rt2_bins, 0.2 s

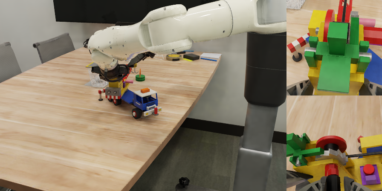R 514 -32 189, 71 30 -64, 16 -95 -26, 12. L 565 42 137, 20 -68 -71, -96 -28 0, 41. Camera 47 1043 529, 33 -86 -38, -93 -36 -1

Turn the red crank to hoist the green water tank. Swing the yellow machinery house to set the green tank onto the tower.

0 129 130 128 128 128 122 255 130 129 128 128 129 122 173
